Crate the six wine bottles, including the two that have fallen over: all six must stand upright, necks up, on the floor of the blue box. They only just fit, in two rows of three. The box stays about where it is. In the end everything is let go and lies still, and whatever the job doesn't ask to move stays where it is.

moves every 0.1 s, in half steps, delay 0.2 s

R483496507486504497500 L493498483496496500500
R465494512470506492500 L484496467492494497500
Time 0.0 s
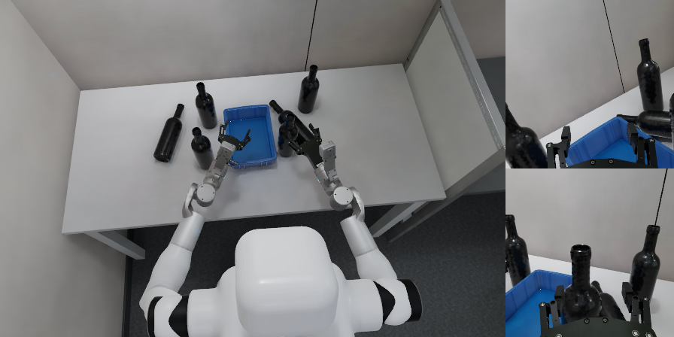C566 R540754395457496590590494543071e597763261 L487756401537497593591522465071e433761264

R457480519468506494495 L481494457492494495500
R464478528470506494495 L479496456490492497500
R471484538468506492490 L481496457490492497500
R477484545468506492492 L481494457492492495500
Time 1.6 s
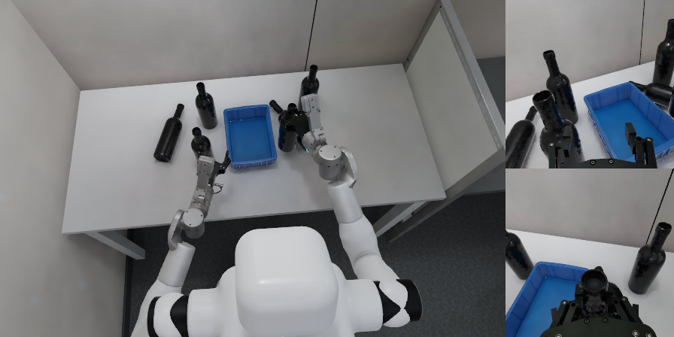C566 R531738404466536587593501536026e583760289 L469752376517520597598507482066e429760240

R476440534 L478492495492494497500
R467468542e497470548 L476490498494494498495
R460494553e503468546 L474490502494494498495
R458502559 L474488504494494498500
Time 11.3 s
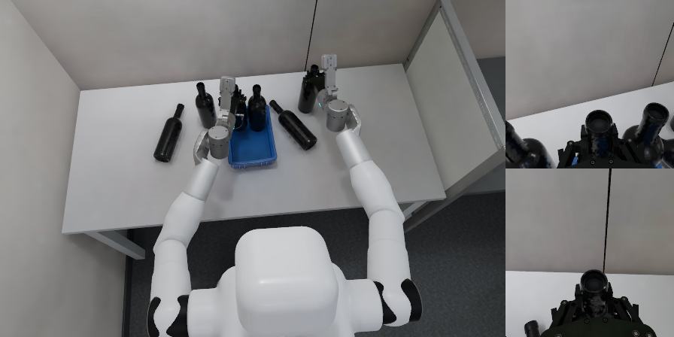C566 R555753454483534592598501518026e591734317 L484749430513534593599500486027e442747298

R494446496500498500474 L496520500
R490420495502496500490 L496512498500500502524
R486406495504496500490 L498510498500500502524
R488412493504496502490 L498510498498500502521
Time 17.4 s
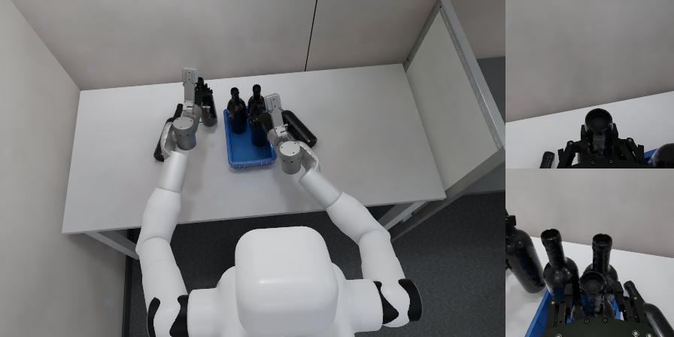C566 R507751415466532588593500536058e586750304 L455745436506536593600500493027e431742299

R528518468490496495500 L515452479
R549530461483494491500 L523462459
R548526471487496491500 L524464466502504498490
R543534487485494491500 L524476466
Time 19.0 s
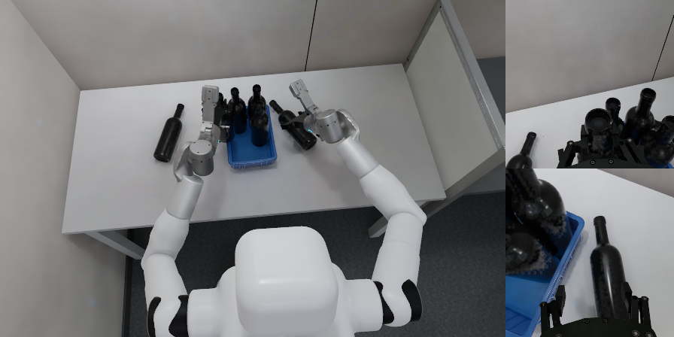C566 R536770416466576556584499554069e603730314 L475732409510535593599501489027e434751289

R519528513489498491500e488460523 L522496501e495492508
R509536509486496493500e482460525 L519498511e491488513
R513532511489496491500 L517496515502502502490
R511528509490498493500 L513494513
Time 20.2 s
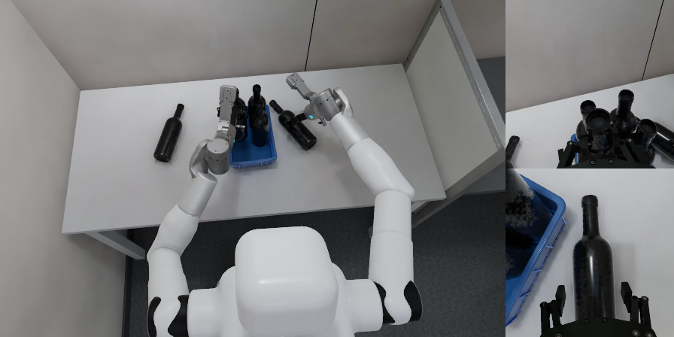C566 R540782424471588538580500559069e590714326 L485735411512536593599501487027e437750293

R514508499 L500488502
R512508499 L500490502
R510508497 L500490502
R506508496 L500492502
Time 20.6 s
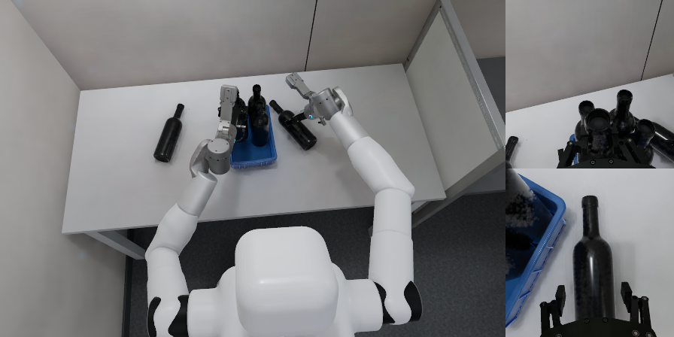C566 R540782424472588538580500560069e590713327 L485735411512536593599501487027e436749293

R504506496 L500494500
R502504498
hold
hold
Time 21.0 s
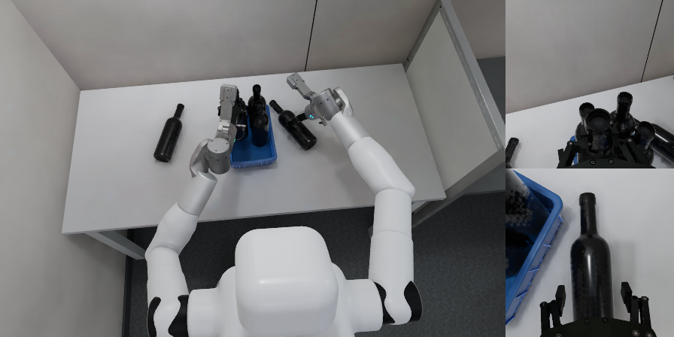C566 R541782424472588538581500559069e590713327 L485734411512535593599501487027e436749294

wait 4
R498520498 L500510500
R498538498 L500518502500502502490
R500556498 L500538502
R500562500 L498552502
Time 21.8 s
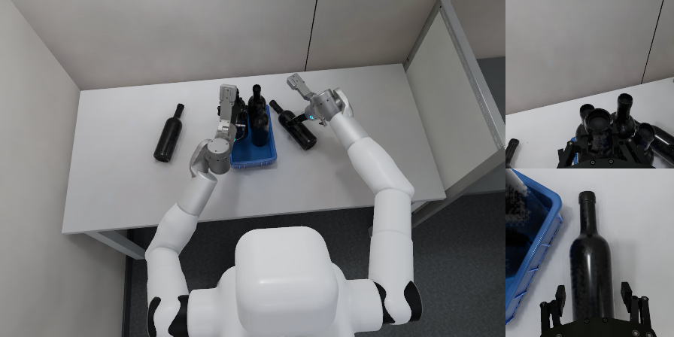C566 R541785424472588538581500559069e589714327 L486734412512534593599501487027e436749293

R500554498 L498562500
R502542498 L500564500
R502524500 L498562502
R500514500 L498560502
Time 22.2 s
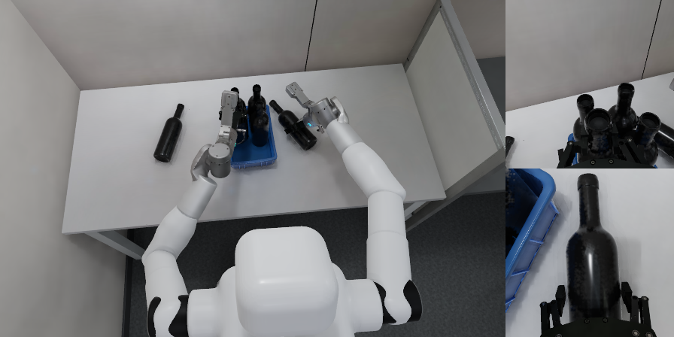C566 R541795423472588538581501559069e585717326 L486742412513534593599501486027e434751290

R500506500502498500460 L498548500
R500502500502498500460 L498538500
R509494479494500494460 L500524500
R519486457487500489460 L498516500
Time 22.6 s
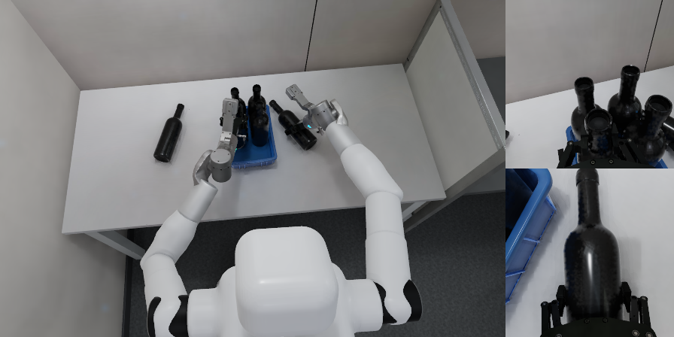C566 R541798423472588538581500559067e585718326 L485751412513534593599501486027e433752288

R524488441477500482460 L498510498500500500540
R524490438473500478490 L498508498500500500540
R511494463485498487490 L500508498498500500539
R513498461483498487490 L500512498498500502520
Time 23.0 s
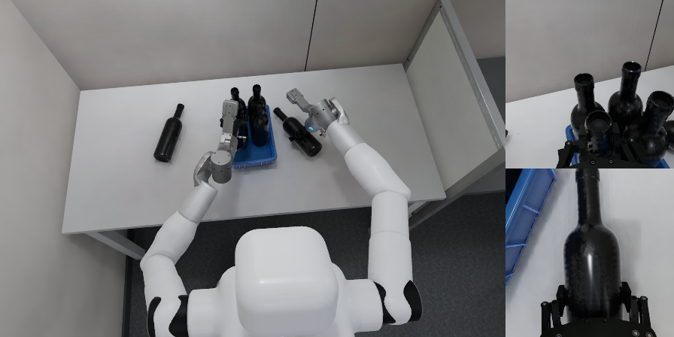C566 R545797414481595526581500559067e588716326 L485752413512533593599501486040e433752287

R522498443473498480490 L500512498498500502507
R517498463483500485490 L500510498
R528498466483498481490 L497504488
R532500444473500478490 L496498476
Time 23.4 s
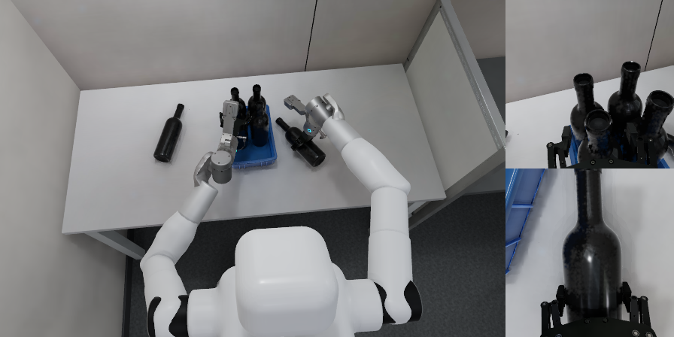C566 R547796404489599512581502559068e587712328 L485752412512533593599501486069e433752287

R532498466485498479490 L497494482
R539496483491498479490 L496490476
R526496472487500485490e462470505 L492488465
R515476483495498490490 L481494461496500500500
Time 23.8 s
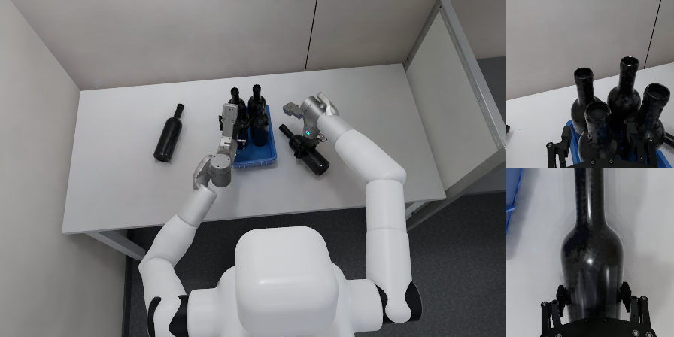C566 R551797395500600497581501559067e580701330 L485752409512534593599502486070e432753285

R512454499502498496490 L472504464492500501500
R500436506515498513490 L458514475488500503500
R492432505527496522490 L451524485486502503500
R486432501530496528490 L442528492486502503500
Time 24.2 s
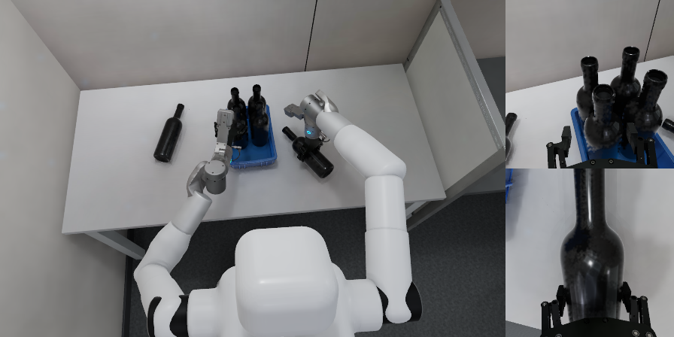C566 R553792392503600495580500559067e581693330 L481753402512539591599501486070e428754280

R474436500530494528490 L442530494486500503500
R480438501530496528490e585456458 L440528500484500503500
R480438499530496528490e579466453 L440528504484500503500
R486440501530496526490 L435520510486500505500
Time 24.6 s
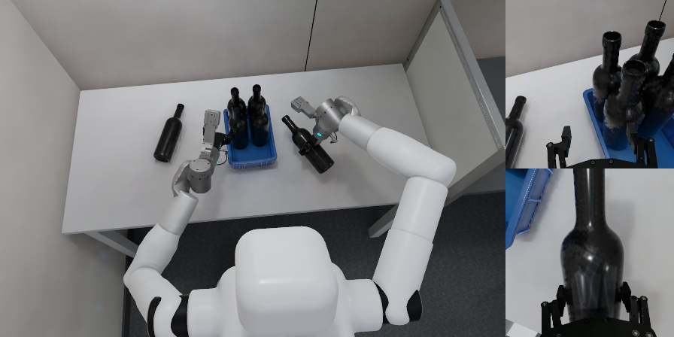C566 R551780392485598515579502561067e602683324 L470759400513549586599501484070e422751278

R482442499530496526490 L437518510484500505500
R476444500532496528490 L435516514484500503500
R474446500532496528490 L437514516486500503500e463458518
R472452498530496528490 L435514518486500505500e461452519
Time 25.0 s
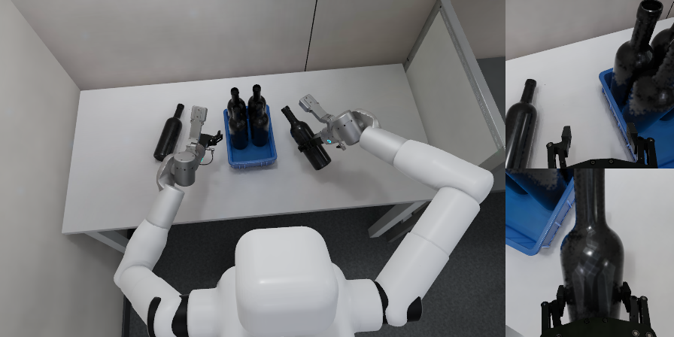C566 R548770392467588535577503564067e617680314 L459764401513559579599501483070e417747279

R468454498530496528490 L435512520486502505500
R466462496530496528490 L437512520486500503500
R464468494530496526490 L435512520486500505500
R460476493530498526490 L439512520484500505500e478448529
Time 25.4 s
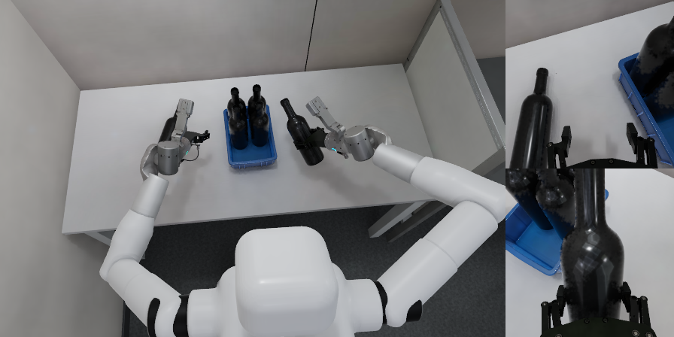C566 R543761392451570551575504567067e627683306 L447768403513568572598501481070e411739283

R456480493528496528490e513542489 L435510520484500505500e478442531
R453486491528496528490e506546498 L434508522486500505500
R450490493528498528490 L434510522486500505500
R445496490528496528490 L437512520486500505500
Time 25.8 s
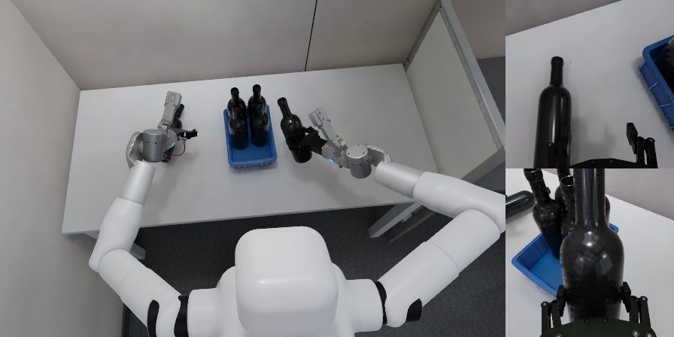C566 R536757392438548563572503569067e630690303 L436771407512576563598501480070e408730289

R441500490530496528490 L435512520484500505500
R444502492528498526490 L440518522482500503500e511442547
R448504492524496524490 L450520523484500503500e521446550
R468500496517498517490 L465510518492500505500
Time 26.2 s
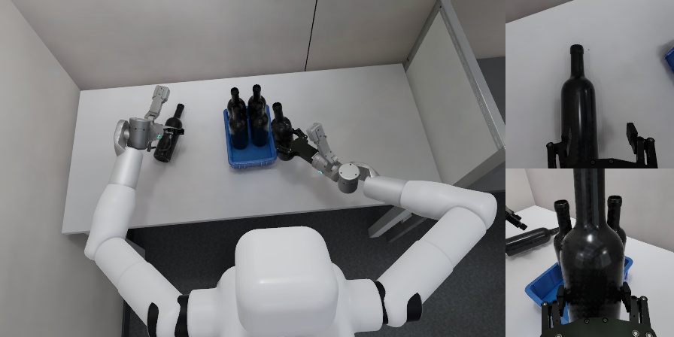C566 R525756390430521569570501571067e627699307 L424775410511584554598500479070e408721295

R476502506511500511490 L483510513494500504500
R473498514509500509490 L493514510
R469496514508498507490 L495514510496500502500
R477496512506500506490 L495512508
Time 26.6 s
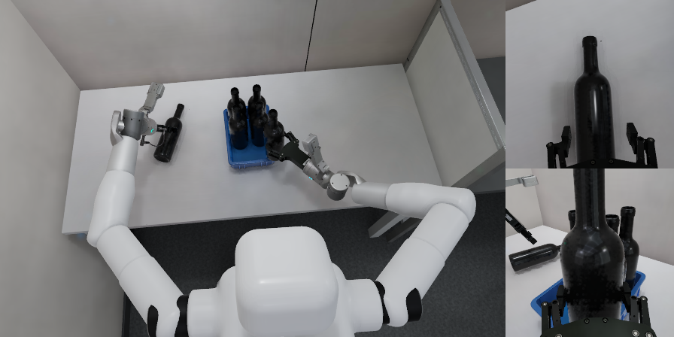C566 R518759390428506569569501572067e621706312 L418779412510588547598500479070e411715302

R483492511506500506490e488522505 L499506508496500502500
R483492509506500506490e490522503 L498506504e511484515
R485494511506500504490 L498504506
R483492509506500504490 L492506505498502504500
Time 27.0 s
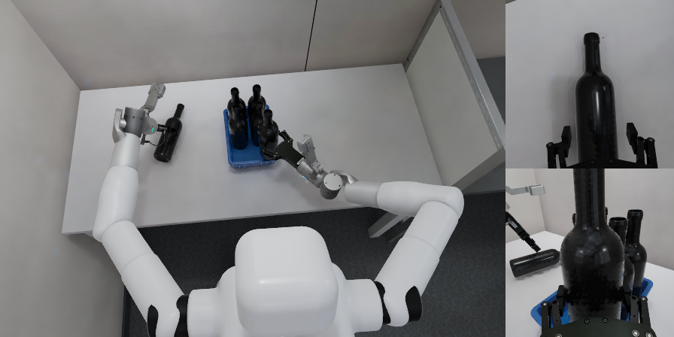C566 R514759391427502569569501573067e617709314 L417782413510589545598500479070e414714305

R485490509506500506490 L496506506
R490490505504500504490 L500502506
R494490504
R498488504
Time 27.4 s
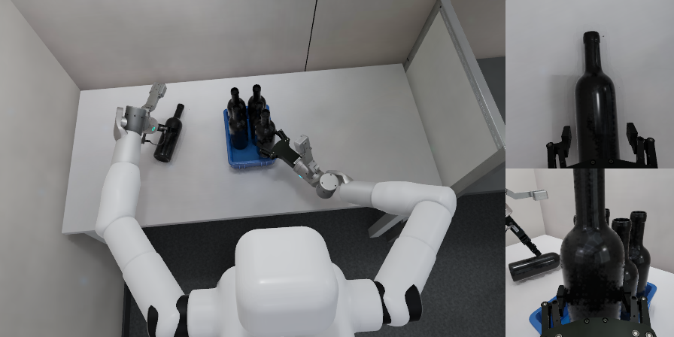C566 R511760393427499569569500573067e614712315 L417783414510590543598500478070e416712307

R498488504
R498488504
R498488504
R498490502
R498492502
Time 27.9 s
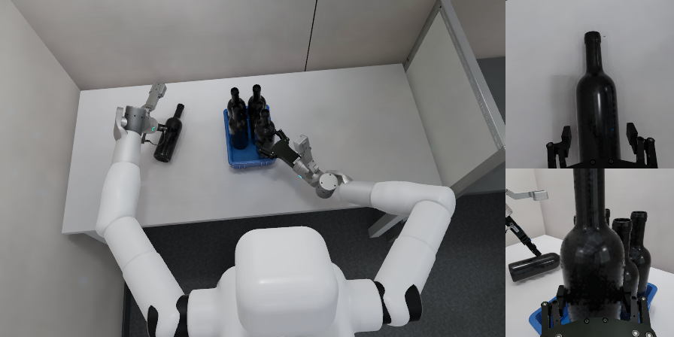C566 R511760393427499569569500573067e614713316 L417783414509590543598501478070e417712308

R498494500
hold
hold
hold
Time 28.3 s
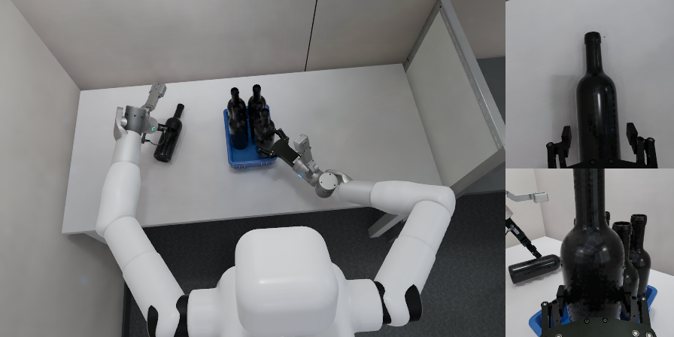C566 R511759393427498569569500573067e614713316 L417783414509590543598501478070e417712308

R491506507 L502518500
R485514517 L502538500
R489536513 L502558496
R498552506 L500566494
R502564500 L500558494
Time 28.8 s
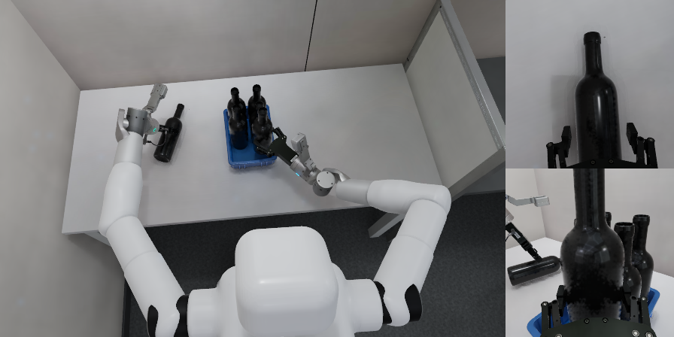C566 R509760395427497569569500573067e611714317 L417787415509589544597501478070e418713308

R502566500 L498548494
R502566500 L498528496
R502562500 L498518496
R502550498e485536491 L500508496498498500460
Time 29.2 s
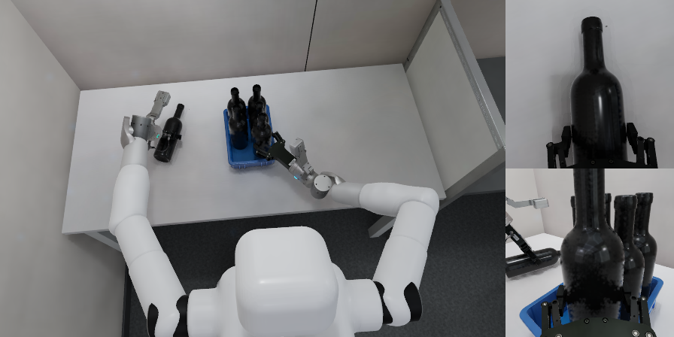C566 R509771396427497569569500573067e607720317 L417797415509589544597501478070e422717310

R502538498e491530489 L500506496498498500460
R502524500 L502498474490500501460
R502514500 L505490452482500503460
R500508498500500500514 L506492436472500506460
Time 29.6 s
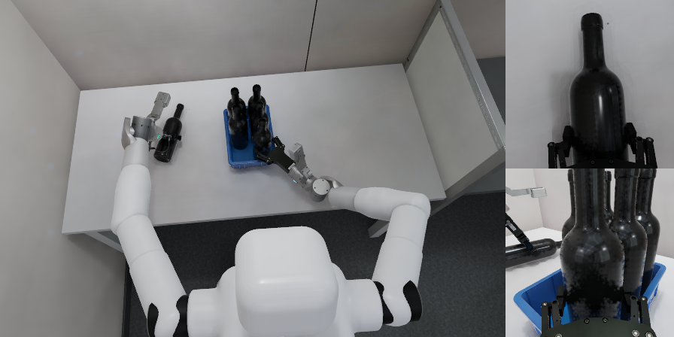C566 R509778396427498569569500573067e604726316 L417798414509590542598500478067e423717310

R500506500 L509494432465500508490
R509504491 L511496429463502510490
R519504481 L511500427463502510490
R532498472 L509502426461502509490
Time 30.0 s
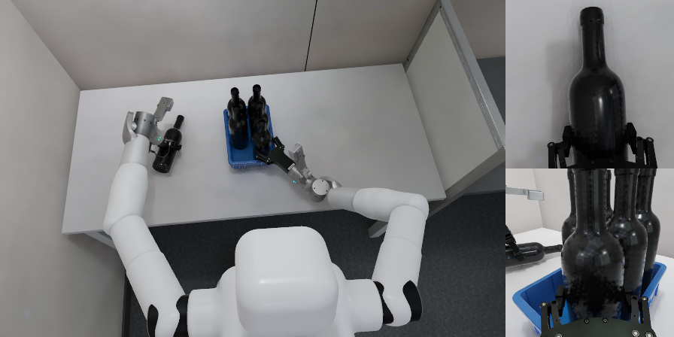C566 R509779396427497569569500573069e604727316 L418796401505597522598500479068e421713310

R534492466 L505502424461500511490
R542476467496502498500 L488496445471500514490e542440533
R546464469494504496500 L476492462481500515490e533460522
R550458471494506496500 L475492480489502513490
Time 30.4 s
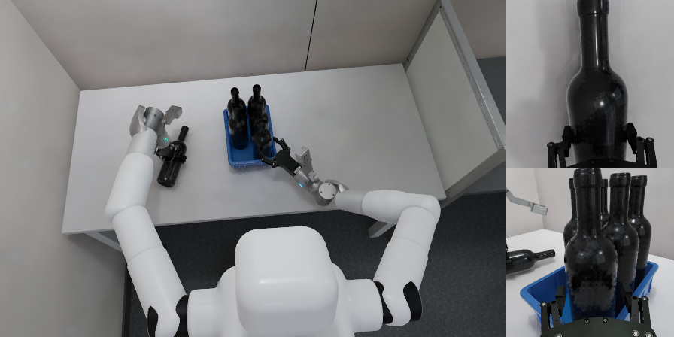C566 R514775391428496569569500572069e610723314 L424797388503600499598496478068e425705314

R531478480496504498500 L489494489494500506490
R547470489490510493500 L502470498502500498490
R573450495487518489500 L502442502510502497490
R592428500487524489500e577444429 L508426503523504492490
